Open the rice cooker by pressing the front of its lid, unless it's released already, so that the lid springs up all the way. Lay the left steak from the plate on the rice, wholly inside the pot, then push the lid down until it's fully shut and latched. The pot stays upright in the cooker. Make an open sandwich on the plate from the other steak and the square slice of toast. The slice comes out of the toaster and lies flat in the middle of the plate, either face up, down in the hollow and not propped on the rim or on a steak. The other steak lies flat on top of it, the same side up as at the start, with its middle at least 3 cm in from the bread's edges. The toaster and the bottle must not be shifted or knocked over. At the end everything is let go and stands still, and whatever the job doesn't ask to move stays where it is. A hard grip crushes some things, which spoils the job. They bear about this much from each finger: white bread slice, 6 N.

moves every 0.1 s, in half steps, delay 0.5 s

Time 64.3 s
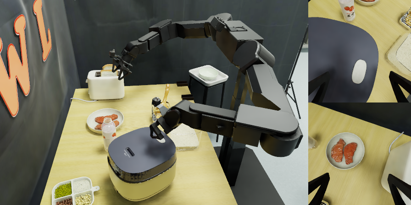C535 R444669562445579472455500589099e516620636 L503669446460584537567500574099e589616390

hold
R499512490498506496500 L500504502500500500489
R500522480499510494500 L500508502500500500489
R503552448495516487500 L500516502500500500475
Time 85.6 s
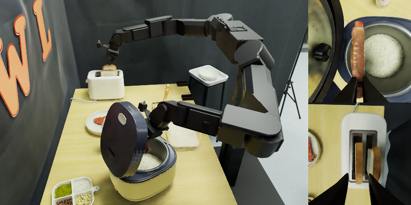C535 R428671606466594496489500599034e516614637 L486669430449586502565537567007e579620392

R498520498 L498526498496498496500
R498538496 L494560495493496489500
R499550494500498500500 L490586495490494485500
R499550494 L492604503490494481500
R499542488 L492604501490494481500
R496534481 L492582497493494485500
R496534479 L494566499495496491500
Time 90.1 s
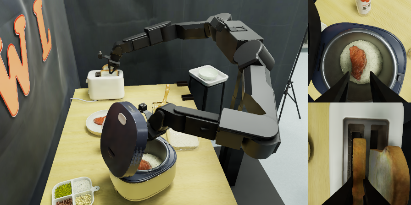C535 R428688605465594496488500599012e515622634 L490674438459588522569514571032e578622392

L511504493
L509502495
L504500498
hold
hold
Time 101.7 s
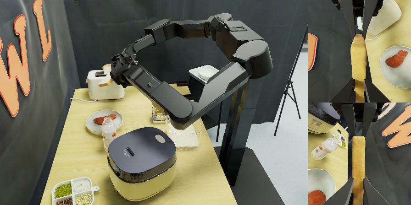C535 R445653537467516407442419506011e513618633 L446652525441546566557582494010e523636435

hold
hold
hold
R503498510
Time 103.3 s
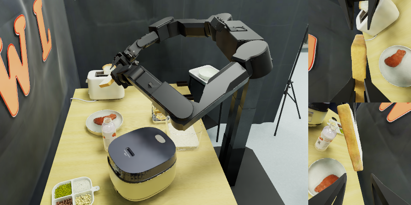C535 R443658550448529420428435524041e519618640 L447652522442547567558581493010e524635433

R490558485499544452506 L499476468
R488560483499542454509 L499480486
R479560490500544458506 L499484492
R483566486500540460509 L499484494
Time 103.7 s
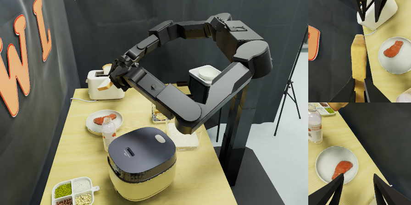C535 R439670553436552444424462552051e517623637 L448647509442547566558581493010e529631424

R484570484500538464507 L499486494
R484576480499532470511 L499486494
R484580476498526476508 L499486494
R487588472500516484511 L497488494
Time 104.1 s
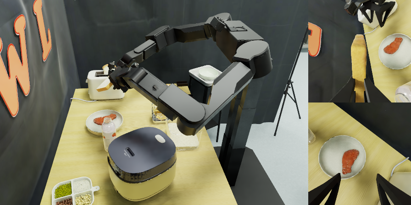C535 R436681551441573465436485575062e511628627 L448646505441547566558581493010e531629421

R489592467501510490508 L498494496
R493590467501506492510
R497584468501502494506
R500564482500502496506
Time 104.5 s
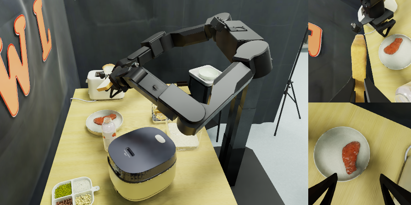C535 R433693548452585478454497589074e506633614 L448645505442547566558581494010e531629421

R501546494
R502526500
R504514498
R509510495
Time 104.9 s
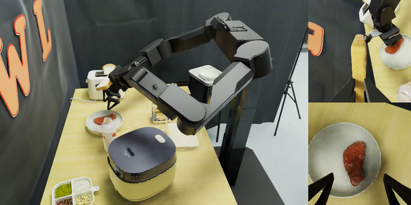C535 R430708540455587480458499591086e503639601 L448644504441546566557582494010e531629421

R509510495
R509510495
R507506495
R502502496
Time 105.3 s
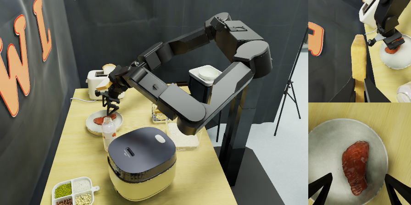C535 R428714539455587481459499591089e503642596 L448644504441546566557582494010e531629421

hold
hold
hold
hold
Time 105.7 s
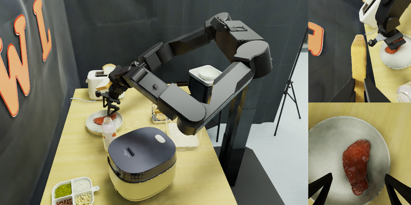C535 R429715539456588481459500591089e503642595 L448644504441546566557582494010e531629421

R492512495500500500495
R485524490500502500495
R479540486502504498488
R477550488502504498491
R484548500502504498495
R490542515504506498500
R496536524504506498500
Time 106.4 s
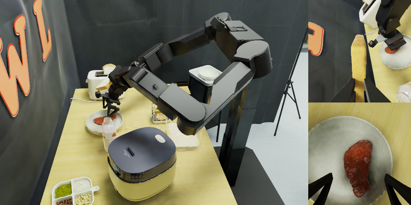C535 R429716537456588480459500591086e503642593 L448644504441546566557582494010e531629421

R498532518
R501522506
R502516504
R499508512500500500494
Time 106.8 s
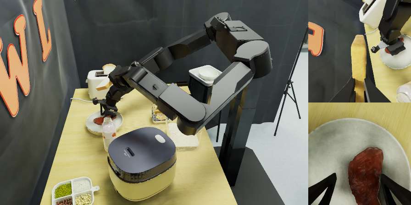C535 R425723532456588479458501591075e503644581 L448644504441546566557582494010e531629421

R500504518500500500494
R500504520502502500488
R500504518502502500488
R500504516500500500488
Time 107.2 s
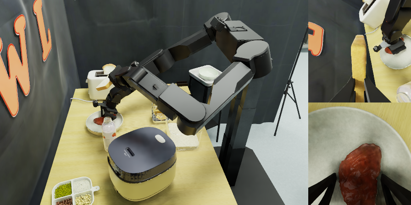C535 R425728534456588481460500592075e503645577 L448644504441546566557582494010e531629421

R500504516500500500488
R500504518502502500494
R500506518502502498494
R500504516500500498494
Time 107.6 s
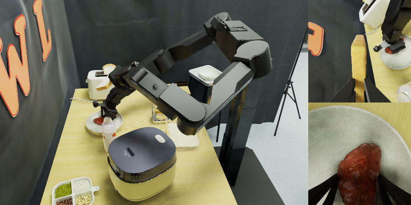C535 R425728534456588481460500592063e503645576 L448644504441546566557582494010e531629421

R499504512500500500504
R499504510
R499504510
R501504508
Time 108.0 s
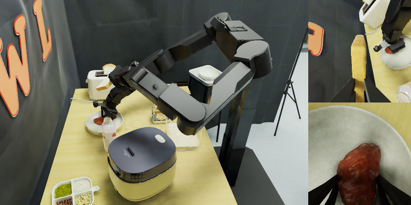C535 R425728535456588481460500591060e503645577 L448644504441546566557582494010e531629421

R499504510
R499504506
R502502504
R502502504
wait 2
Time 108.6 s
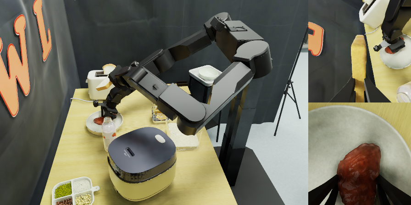C535 R425728535456588480459500591060e503645578 L448644504441546566557582494010e531629421

hold
R502492500
R502482500
R500454500
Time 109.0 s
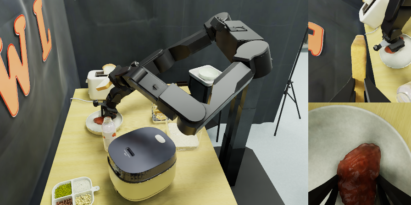C535 R425728536456587480459500591060e503645578 L448644504441546566557582494010e531629421

R497426492
R490402495495494506500
R489396505493494505500
R480386536493494507500
R478388560495496510500
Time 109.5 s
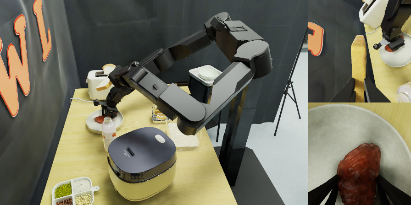C535 R426728539457589483461499592060e503645582 L448644504441546566557582494010e531629421

R481402568495496508500
R486412559495496508500
R485424529495496508500
R485436507495496508500
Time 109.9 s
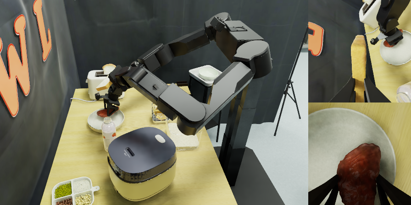C535 R428719546460590484461499592060e504642595 L448644504441546566557582494010e531629421

R486452484495494508500
R488462477495494506500
R486464478495496506500
R484464480495498506500
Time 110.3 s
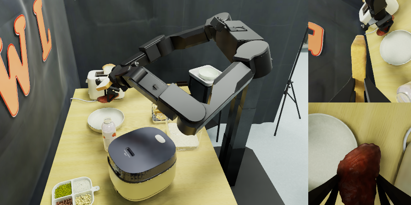C535 R427708563459590485462499593060e506636611 L448644504441546566557582494010e531629421

R484464480495498506500
R484464480495498508500
R488472483497498506500
R495486485
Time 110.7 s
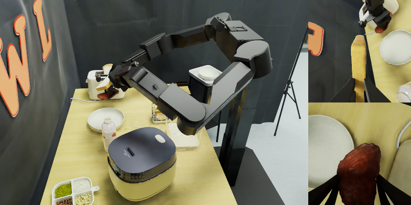C535 R428705565459590484461499592060e507634615 L448644504441546566557582494010e531629421

R499498494
R498498496
hold
L495508506e495500506
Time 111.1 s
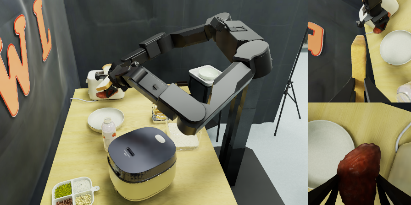C535 R426702564458589482461500592060e506633615 L448644504441546566557582494010e531629421

L486532521500496496500e486502517
L476570540497492494500e472508535
L467608563495490489500e458514556
L469632589493490489500e446518579
L471656589487488491500e442520593
L478670580483486494500e448524599
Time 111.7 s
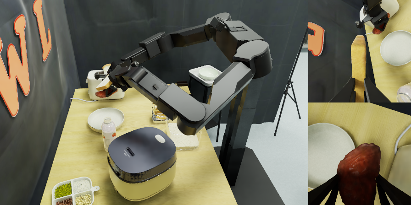C535 R426701563457588482461499592060e506633615 L447644504440546566557582495010e530629422

R500502496 L483672569478484500500e453526608
L490664561474486503500e458526612
L494640554473488509500e464524613
L493610546474490515500e473520608
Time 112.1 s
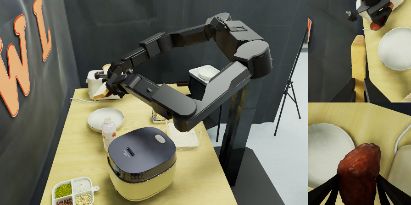C535 R425700563457588482461499592060e506633615 L440662514436549559560580499010e524630431

L496586536478494518500e480516596
L497562530482496518500e487514583
L498542524484498514500e493512566
L500524520491500509500e497510544
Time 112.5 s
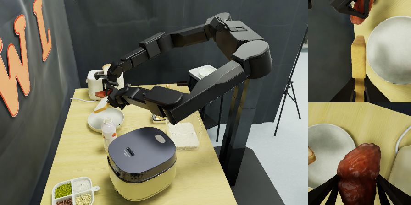C535 R426700563457588482460500592060e506633614 L435692526428554543557582495010e515634449

L502510516e500506524
L503506512
L505504513
L505504515
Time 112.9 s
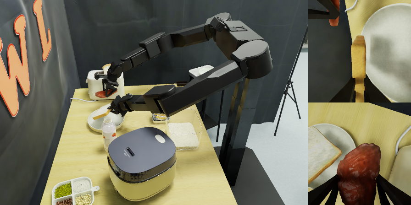C535 R426700563457588482460500592060e506633614 L434706531419548533547587487010e511636465

L506504517
L505504515
L505502511
hold
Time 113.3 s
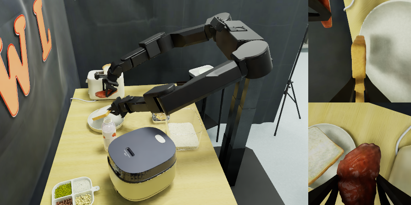C535 R426700563457588482460500592060e506633614 L433707531417547531544588484010e511637469

hold
hold
L500508500
L500516500
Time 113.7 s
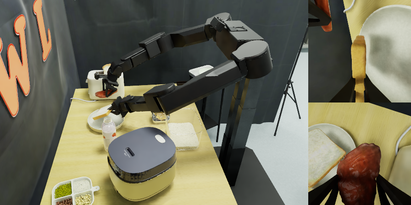C535 R426700563457588482460500592060e506633614 L434708533417547531544588484010e511637470

L502530498
L504536502
L504536500
L500532500
L498522498
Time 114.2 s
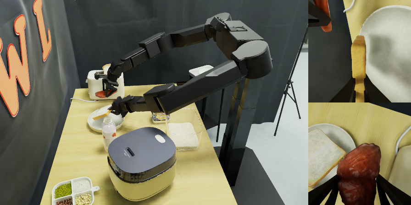C535 R426700563457588482460500592060e506633614 L433708533417547531544588484010e511638471

L498514498
L498504500498500502526
L498502502498500502526
L500500504500500500516
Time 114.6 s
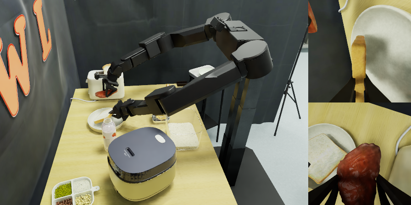C535 R426700563457588482460500592060e506633614 L434715533418547531545588485010e512642473

L502500504
hold
hold
hold
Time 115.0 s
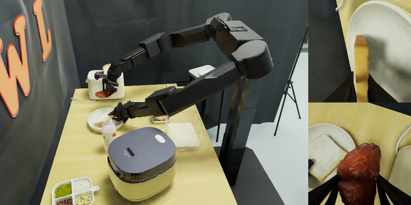C535 R426700563457588482460500592060e506633614 L434717533417547530545588485026e513644475

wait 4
L504500498
L508500497
L521502492
L532502485
L537502472
L536500465
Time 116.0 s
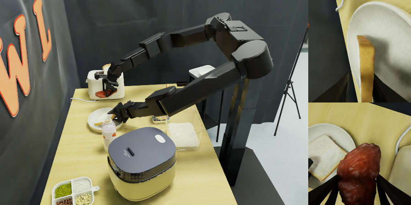C535 R426700563457588482460500592060e506633614 L434718533417547530544588485035e513644475

R501502488 L529464477
R503506474 L519428488
R507514436 L507392489
R509522408 L500378480
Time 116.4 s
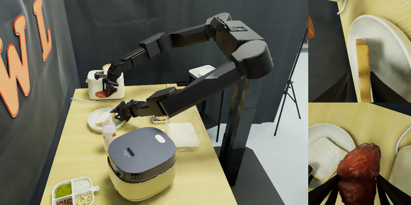C535 R426700563457588482460500592060e506633614 L439717534417546531544589485035e513644472

R511528391 L506378462
R513536395 L511380449
R512544419 L513376433
R511548437 L514372427
